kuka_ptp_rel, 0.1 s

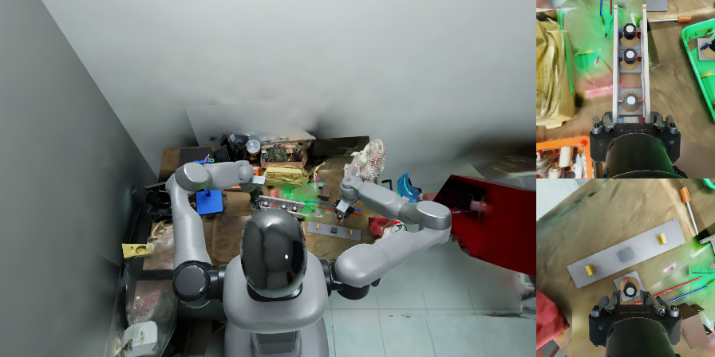R joints 0 30 -72 92 -24 14 -58, 402 -351 42, 1 0 -100, 62 79 0, 36. L joints 161 77 -71 -63 -55 9 39, 502 31 26, -7 -25 -96, -96 26 0, 65. Camera -193 9 1502, 49 -1 -87, -6 -100 -2

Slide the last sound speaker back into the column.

R: PTP_REL {A1 -0.22, A2 0.19, A3 -0.07, A4 -0.35, A5 -0.18, A6 0.00, A7 0.35}
R: GRIP(36.2)
L: GRIP(23.9)
